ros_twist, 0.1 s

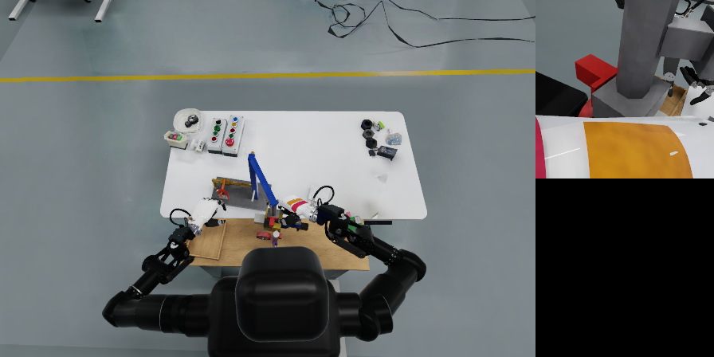R 325 -4 221, -38 82 -43, 88 46 10, 20, tips -70 114 181, -80 164 200, -69 120 144, -87 119 134, -108 124 126. L 369 194 110, 2 -71 -70, 100 0 4, 38, tips -1 137 172, 4 199 183, 17 144 132, 32 153 122, 53 161 116. Camera -15 8 1237, 44 1 -90, 1 -100 -1

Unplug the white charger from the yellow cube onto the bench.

right_twist: {linear: {x: 0.000, y: 0.000, z: 0.000}, angular: {x: 0.00, y: 0.00, z: 0.00}}
right_gripper: {position: 0.003}
right_thumb: {thumb_x: 0.000, thumb_y: 0.000, thumb_z: 0.000}
right_index: {index_x: 0.000, index_y: 0.000, index_z: 0.000}
right_middle: {middle_x: 0.000, middle_y: 0.000, middle_z: 0.000}
right_ring: {ring_x: 0.000, ring_y: 0.000, ring_z: 0.000}
right_little: {little_x: 0.000, little_y: 0.000, little_z: 0.000}
left_twist: {linear: {x: -0.017, y: -0.063, z: -0.009}, angular: {x: -0.07, y: 0.11, z: -0.20}}
left_gripper: {position: 0.047}
left_thumb: {thumb_x: 0.000, thumb_y: 0.000, thumb_z: 0.000}
left_index: {index_x: -0.002, index_y: 0.012, index_z: 0.000}
left_middle: {middle_x: 0.000, middle_y: 0.000, middle_z: 0.000}
left_ring: {ring_x: 0.000, ring_y: 0.000, ring_z: 0.000}
left_little: {little_x: 0.000, little_y: 0.000, little_z: 0.000}
